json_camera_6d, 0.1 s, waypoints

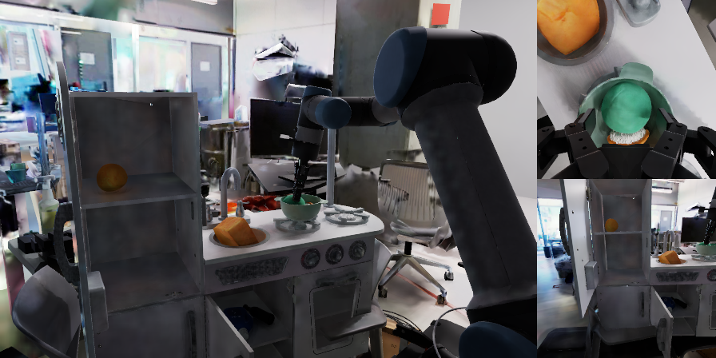R 81 43 1139, -18 96 22, 7 -21 98, 68. Camera 642, 0 -98 -21
{"arm": {"position": [0.081, 0.043, 1.139], "rotation": [-0.981, -0.192, 0.024, 0.065, -0.209, 0.976], "gripper": 0.068}}

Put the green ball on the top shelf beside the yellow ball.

{"arm": {"position": [0.079, 0.064, 1.143], "rotation": [-0.981, -0.191, 0.021, 0.061, -0.207, 0.976], "gripper": 0.068}}
